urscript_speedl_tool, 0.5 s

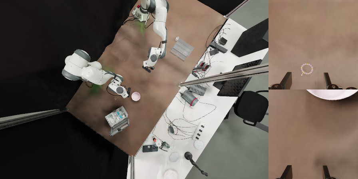R -140 1230 22, 0 100 0, -20 0 -98, 51. L 194 1235 342, 0 100 1, -80 0 60, 54. Camera 1294, 0 100 3, 100 0 0

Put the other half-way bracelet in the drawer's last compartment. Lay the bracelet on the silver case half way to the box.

speedl(in_tool([-0.086, 0.119, 0.000, 0.00, 0.00, 0.00]), a=5) # right
rq_move(111) # right
speedl(in_tool([-0.004, -0.004, -0.001, 0.00, 0.00, -0.01]), a=5) # left
rq_move(101) # left
